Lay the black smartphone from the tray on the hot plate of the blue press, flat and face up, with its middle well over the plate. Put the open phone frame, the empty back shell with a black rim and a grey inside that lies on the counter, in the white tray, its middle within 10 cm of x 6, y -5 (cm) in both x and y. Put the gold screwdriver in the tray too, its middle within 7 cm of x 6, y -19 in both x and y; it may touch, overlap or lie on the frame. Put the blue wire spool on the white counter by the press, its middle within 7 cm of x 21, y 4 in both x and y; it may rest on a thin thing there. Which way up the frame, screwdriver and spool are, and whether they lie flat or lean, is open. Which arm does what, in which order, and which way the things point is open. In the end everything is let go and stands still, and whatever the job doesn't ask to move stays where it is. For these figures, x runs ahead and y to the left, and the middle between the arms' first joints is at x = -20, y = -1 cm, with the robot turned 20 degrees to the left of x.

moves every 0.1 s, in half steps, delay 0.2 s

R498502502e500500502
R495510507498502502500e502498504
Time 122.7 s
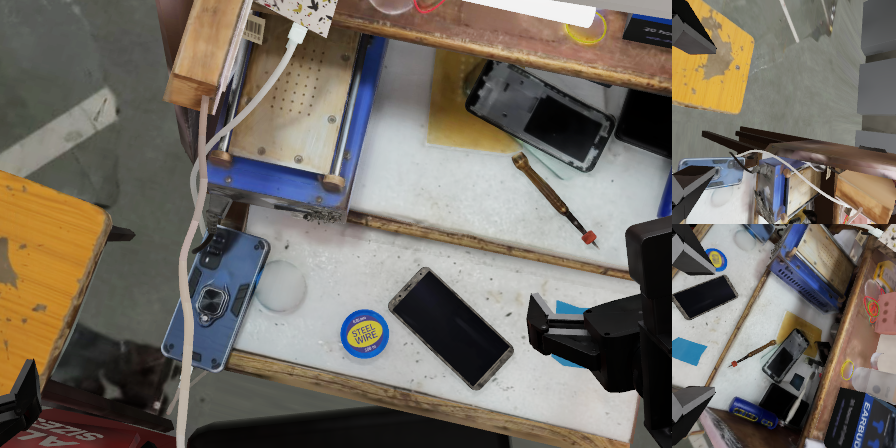C580 R559688271486582556597499525107e618666190 L422693258513560579599498485107e443660136

R489522511496504504500e507496509
R486532518494506505500e509494513
R482542522495506507500e512494519
R479552526495506507500e512492521
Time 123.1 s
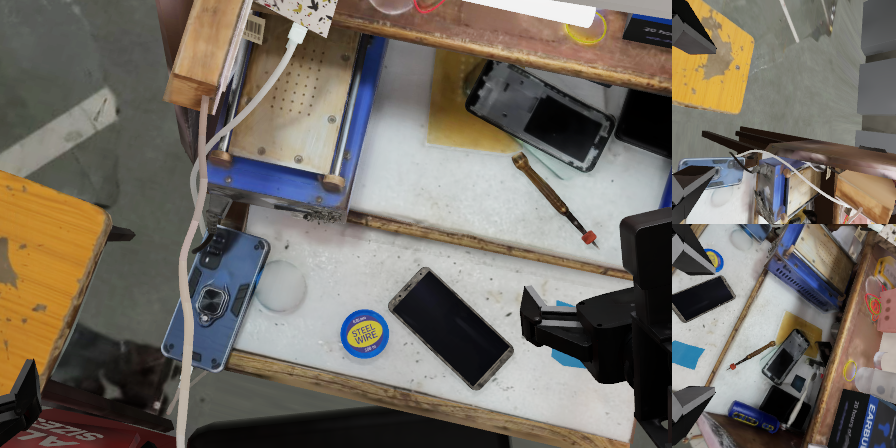C580 R557692274486583555598502522107e619665192 L422693258513560579599498485107e443660136

R476562525496506504500e515490525
R477568527498506504500e517488524
R478574524500504504500e519484524
R482578524506500501500e519482524
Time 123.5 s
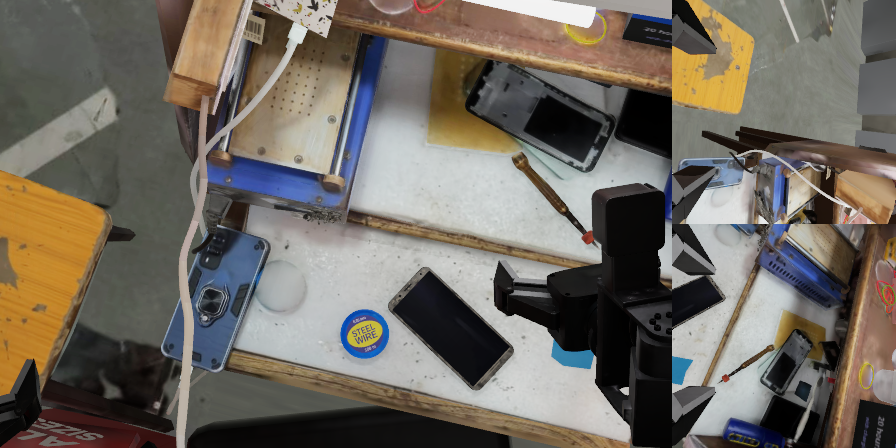C580 R553703280485582555598506516107e621663196 L422693258513560579599498485107e443660136

R486578516510496499500e521480524
R487578507512492499500e521478524
R488574499514486497500e520478522
R489568487518480496500e520476520
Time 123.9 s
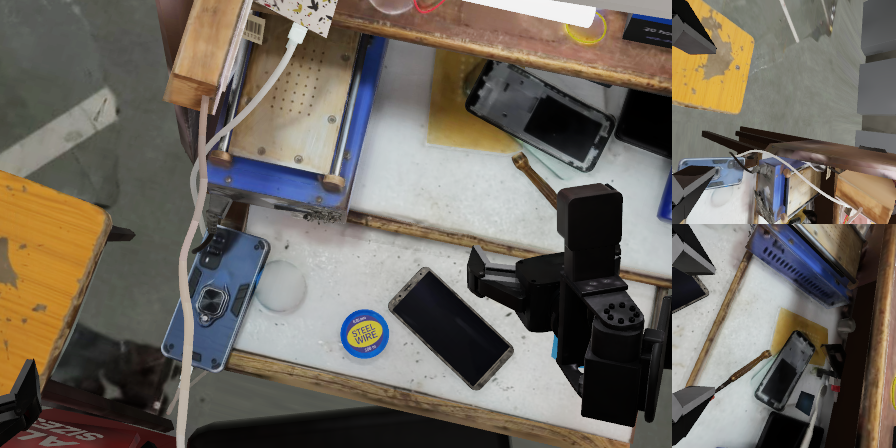C580 R550718285484577562598506518107e625660201 L422693258513560579599498485107e443660136

R487560475518474496500e520474518
R488556459516468496500e520472516
R485548449516464498500e518472514
R485542437514462499500e517472512
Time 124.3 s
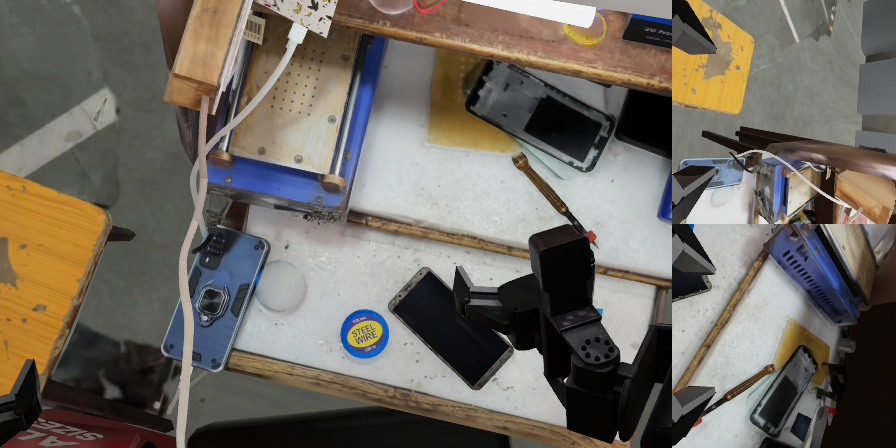C580 R547729282473568569593500536107e629655204 L422693258513560579599498485107e443660136

R486536427512460499500e515474510
R490530423508462499500e515476508
R494524422504466500500e513478507
R495518432502472502500e509482505
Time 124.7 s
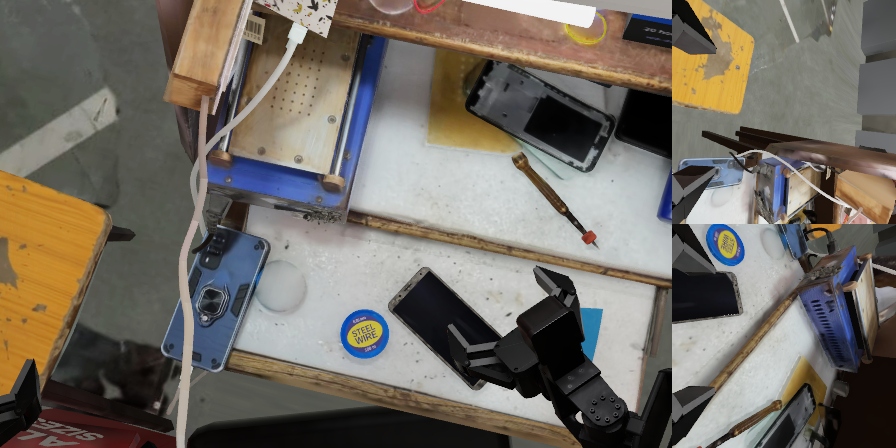C580 R543735269454561565580496560107e632650207 L422693258513560579599498485107e443660136

R498514448502480500500e506488503
R501508468502488500500e504492502
R501504488e502496502
R502502498
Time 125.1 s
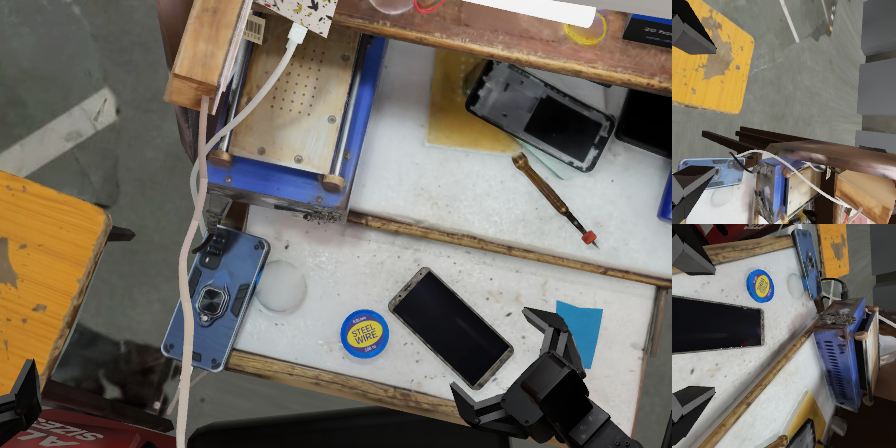C580 R542737258444559558569495572107e634647207 L422693258513560579599498485107e443660136

hold
hold
hold
R502510498500500500494
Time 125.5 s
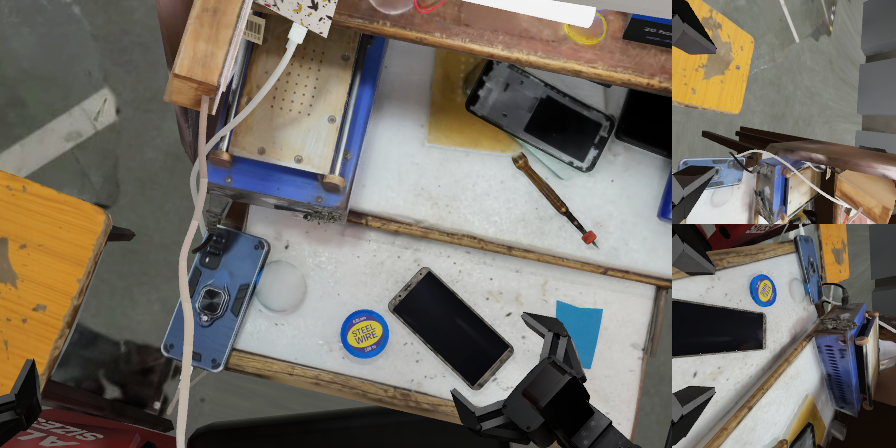C580 R542738258444559558569495572107e633647207 L422693258513560579599498485107e443660136

R502520498500500500494
R500526496498500500490
R500526496500500500493
R500526498500500500494
R500528496
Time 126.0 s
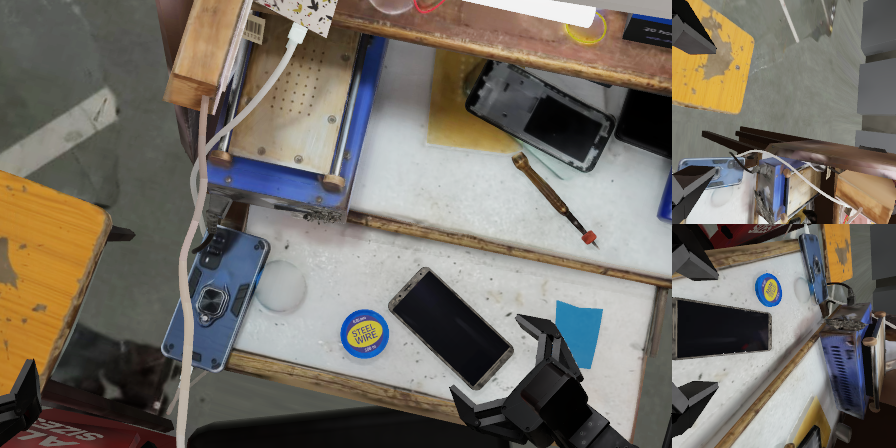C580 R542742257444559558569495572097e632650207 L422693258513560579599498485107e443660136

R498520498
R498516500
R498508500500500500460
R500506500500500500460
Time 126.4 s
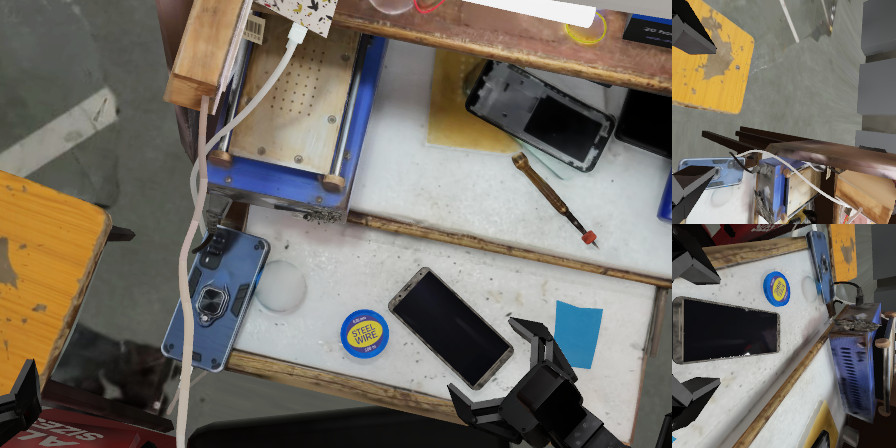C580 R542746257444560558569495572095e631652206 L422693258513560579599498485107e443660136

R498502500500500500460
R498502500500500500460
R498480500500500500460
R500458500500500500460
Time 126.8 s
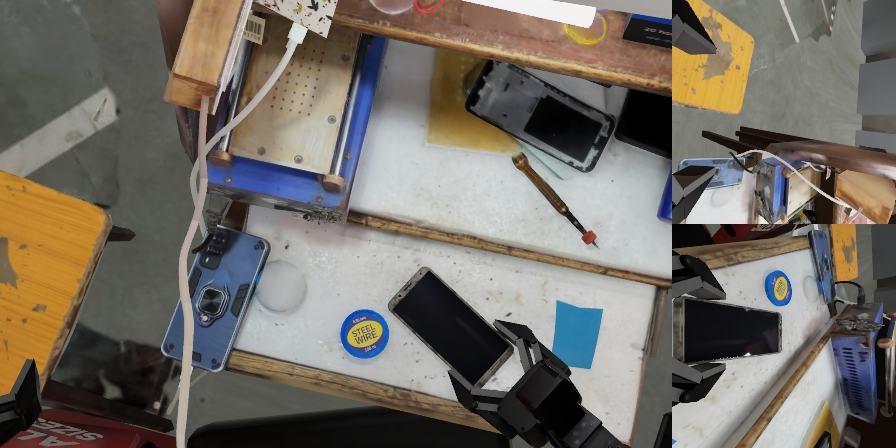C580 R542746257444559558569495572070e631651206 L422693258513560579599498485107e443660136

R498422500
R496404502
R484396516500508502490
R477398527500514502490
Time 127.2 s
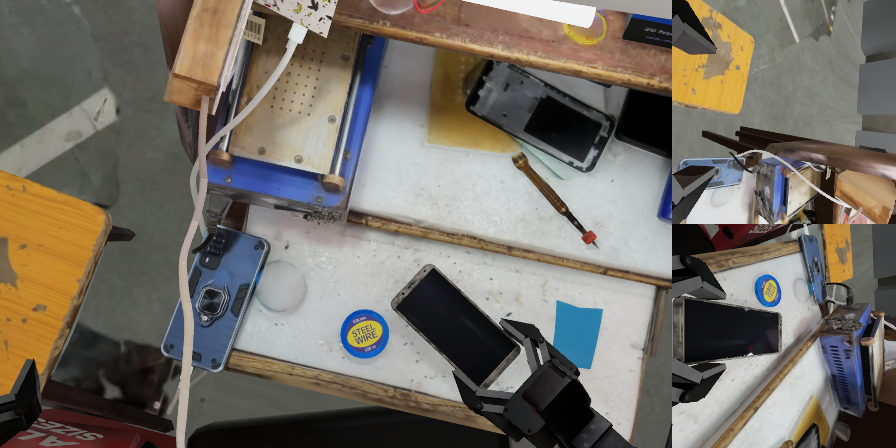C580 R543734257445560558569495572070e634645208 L422693258513560579599498485107e443660136

R458408543500520504490
R450420560500526504490
R439426569501532506490
R437428573501534506490
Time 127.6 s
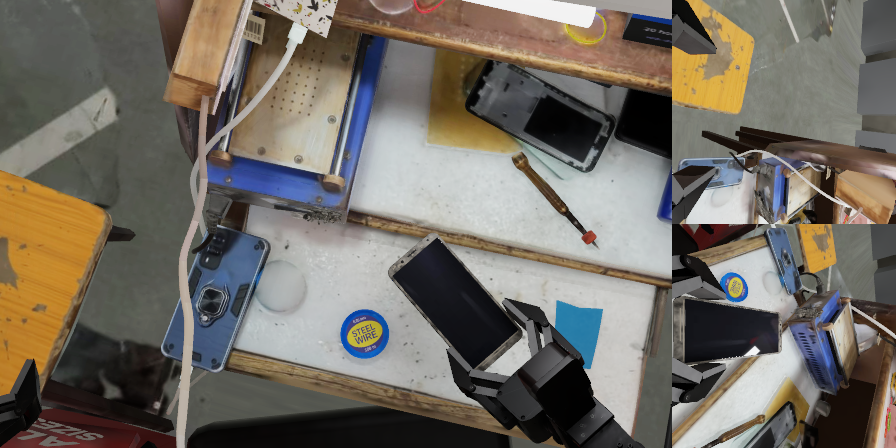C580 R536716266456562566581496558070e634645212 L422693258513560579599498485107e443660136

R435428573501532506490
R438428575503532506490
R445436566503528506490
R454446555502524504490
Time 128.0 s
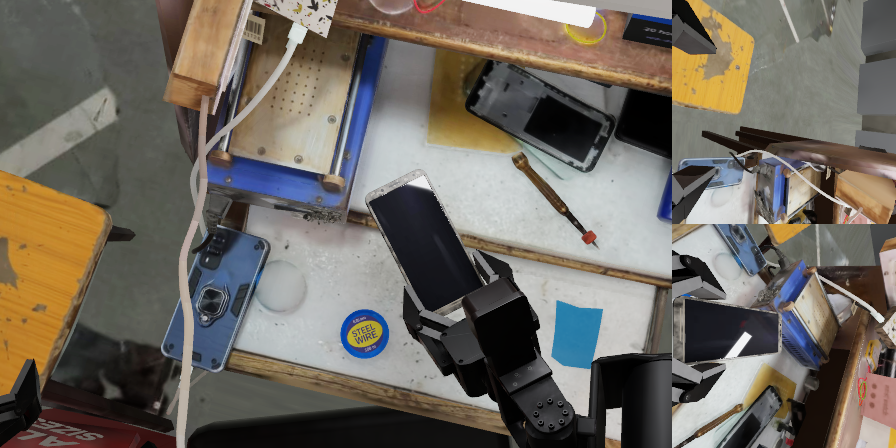C580 R526706278471562573592497539070e625659214 L422693258513560579599498485107e443660136

R475470533502512502490
R487486513
hold
hold
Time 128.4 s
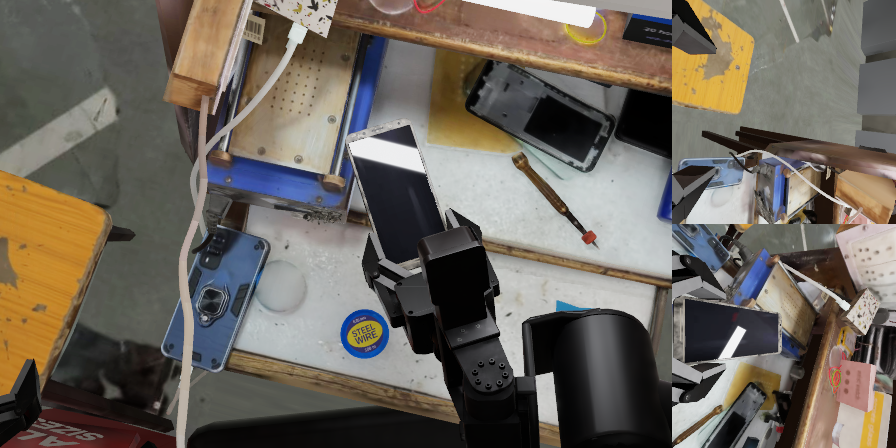C580 R520699285477561576595499530070e614670219 L422693258513560579599498485107e443660136

hold
R497502510500502502490e490506503
R485510534500508502490e469522513
R467518564500514500490e439538531
R446522582500514500490e412546546
R429518590500514502490e397542551
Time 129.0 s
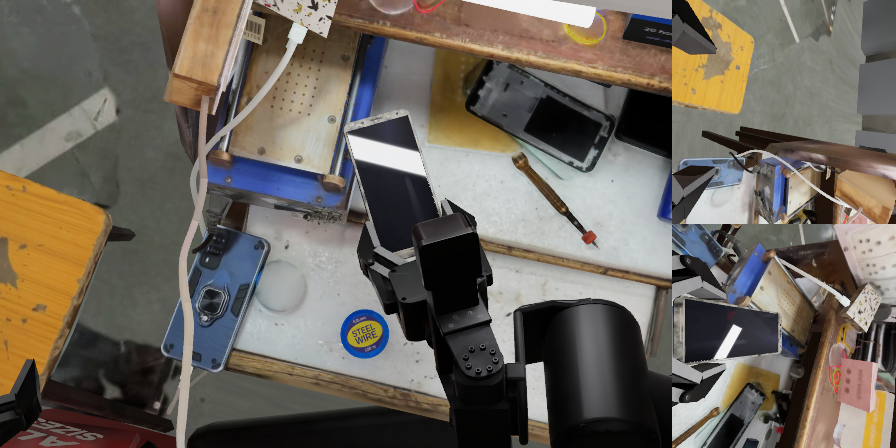C580 R518702291481561577597499525070e607673222 L422693258513560579599498485107e443660136

R421512585500514502490e389534554
R415502571500510502490e393522552
R425496554e412510544
R451494533500502500490e443502528
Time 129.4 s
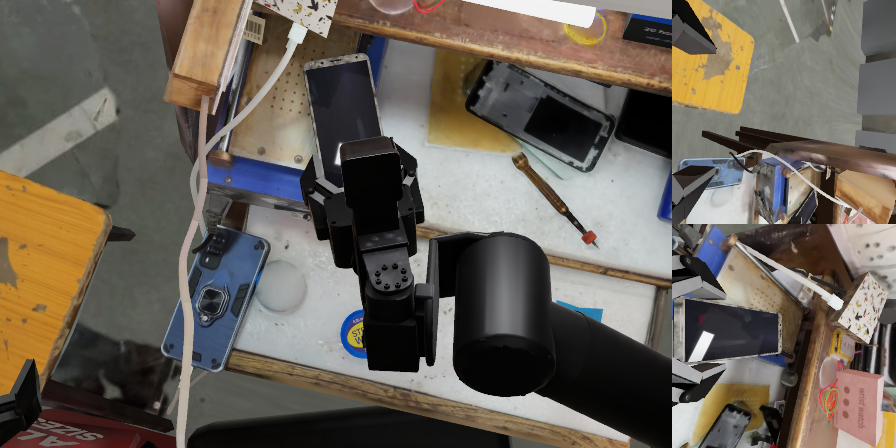C580 R503705307487562578599500516070e589680230 L422693258513560579599498485107e443660136

R479496514e475500513
R494498503
hold
hold
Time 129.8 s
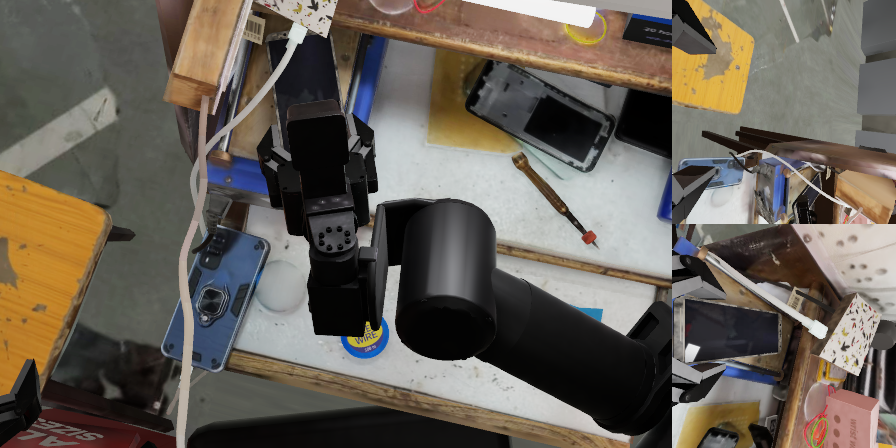C580 R497704311488562578599500515070e580681235 L422693258513560579599498485107e443660136

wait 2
R499506510
R498512518
R498516520
R498518516
R499516508
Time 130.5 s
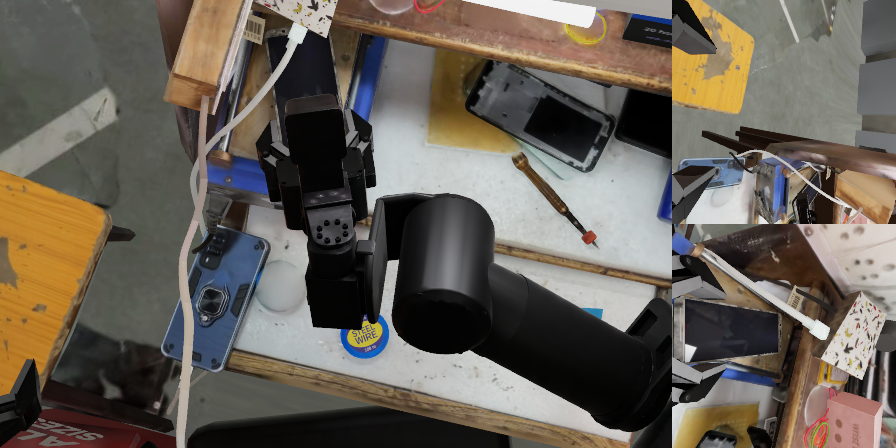C580 R496706314488562578599500515070e579681236 L422693258513560579599498485107e443660136

R500514504
R500508500
R500506500
R500504498500500500514
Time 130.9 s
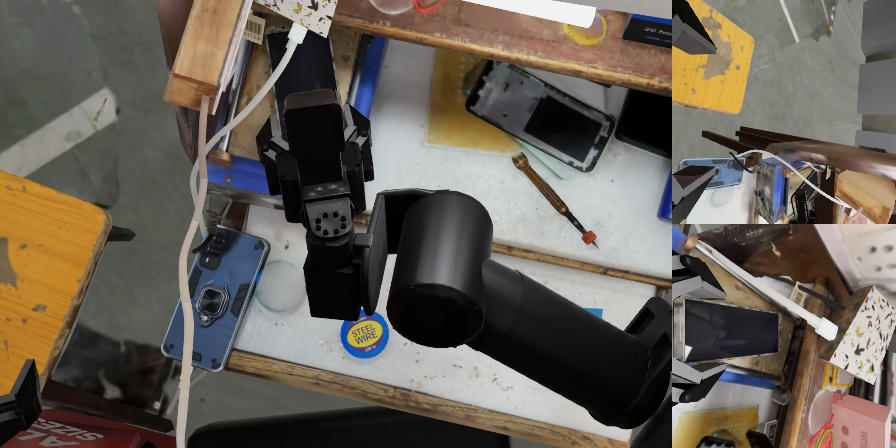C580 R496709315488561578599500515070e579681236 L422693258513560579599498485107e443660136

R500504498498500500513
R500504498498500500512
hold
hold
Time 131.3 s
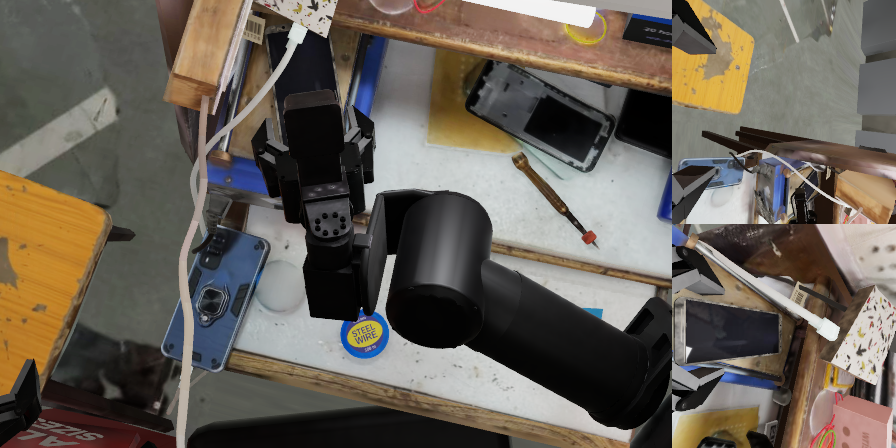C580 R496709315488562578599500515081e579681236 L422693258513560579599498485107e443660136

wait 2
R510476499498498500494
R518452498498494498494
R555432502494482497467
R584428499487470493470
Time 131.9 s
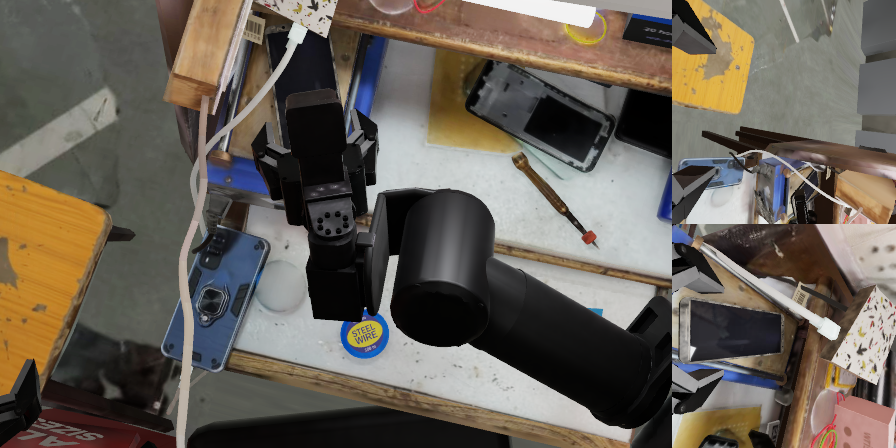C580 R497705314487564576599500517078e583679237 L422693258513560579599498485107e443660136

R595430508491472493460
R581438505493476495474
R547466503496488496484
R519482508502498498495
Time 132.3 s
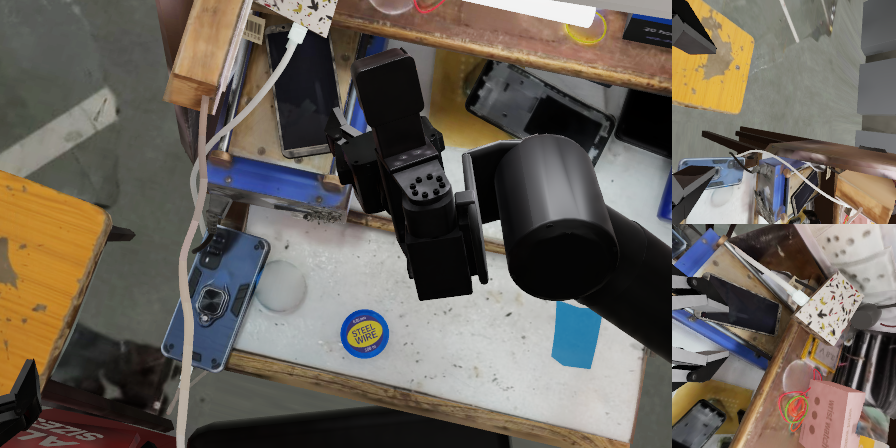C580 R513694312474572565593499538033e596672242 L422693258513560579599498485107e443660136

hold
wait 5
R502506500e504498500
R510518501498498498500e514494497
R522532502e529486493
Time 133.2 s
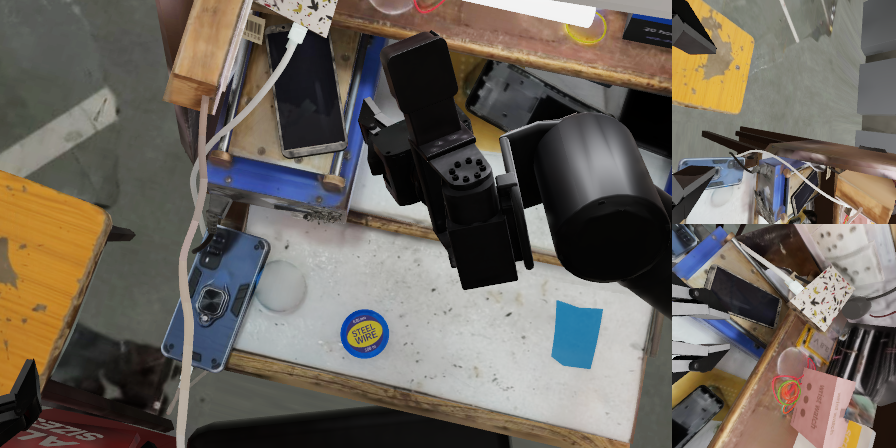C580 R515693313474572565592498539028e602668243 L422693258513560579599498485107e443660136

R537548504496496498500e547476487
R550562501494492497500e559468484
R564570499494490497500e564460479
R576572496496490496500e570452474
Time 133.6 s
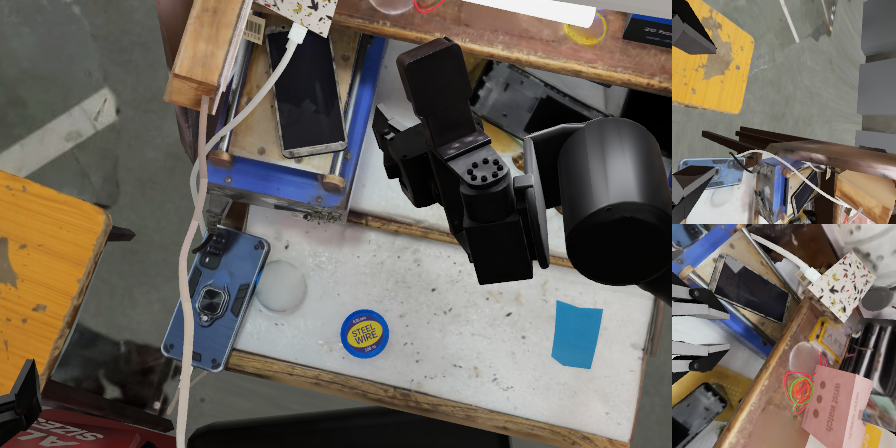C580 R521700313472573562590499543028e609664241 L422693258513560579599498485107e443660136

R585572489493488495500e569446473
R593570482491486493500e565440471
R598562479491486493500e561436469
R600556473491486495500e555436468
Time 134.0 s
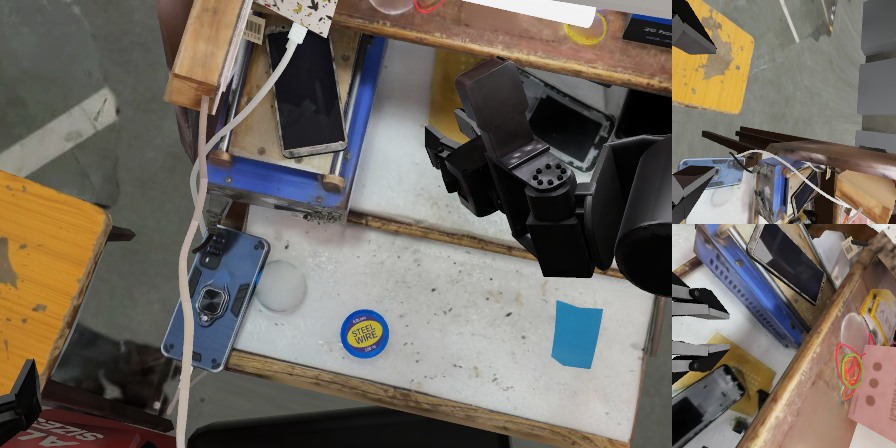C580 R536714312467576556586499552028e622654236 L422693258513560579599498485107e443660136

R595546468491486495500e549436469
R587538465491486493500e539442474
R573528468493488495500e530452477
R558520476494492497500e520462482
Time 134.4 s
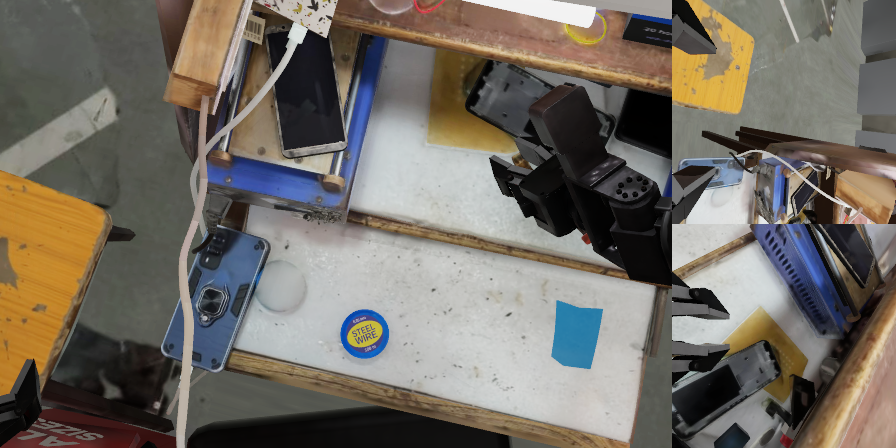C580 R554723306464580548579499561028e631642231 L422693258513560579599498485107e443660136

R537514484496496498500e511478491
R515504494e504492496
hold
hold
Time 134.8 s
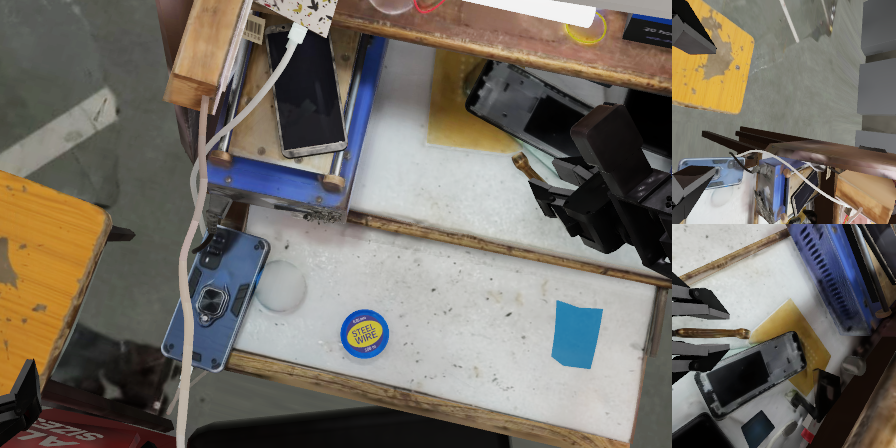C580 R562725302463582544577500564028e635636228 L422693258513560579599498485107e443660136

hold
hold
R500510500
R500518500500498500500
R498524500
